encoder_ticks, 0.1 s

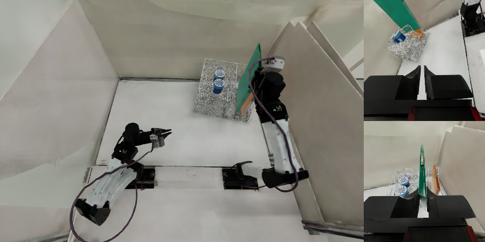R joints 11 70 91 -25 24 3, 370 -305 453, 97 -24 -7, -24 -97 -1, 15. L joints -24 31 34 -14 48 42, 169 109 256, 28 -95 -13, -82 -17 -54, 9. Camera -164 51 966, 49 -1 -87, 0 -100 1
2170,2847,3083,1761,2325,2077,15,1772,2406,2433,1887,2598,2527,9

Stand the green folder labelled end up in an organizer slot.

2161,2860,3075,1792,2312,2075,0,1772,2406,2433,1887,2598,2527,8
